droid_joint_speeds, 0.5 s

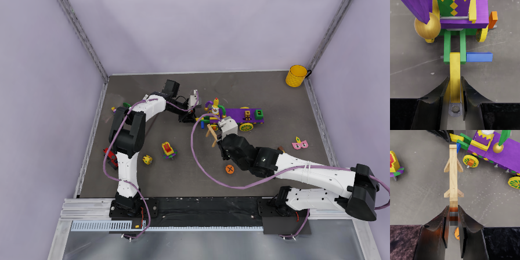R joints 63 63 45 -18 31 21, 213 -60 169, 76 39 -52, 45 -89 -1, 12. L joints -20 121 87 -30 49 57, 407 50 51, 1 -81 -59, -100 -2 2, 14. Camera -162 12 954, 49 4 -87, 0 -100 -4

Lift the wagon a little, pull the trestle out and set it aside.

[0.02, 0.32, -0.60, 1.06, -0.26, -0.22, 1.00, 0.00, 0.05, -0.07, 0.10, 0.00, 0.01, 1.00]
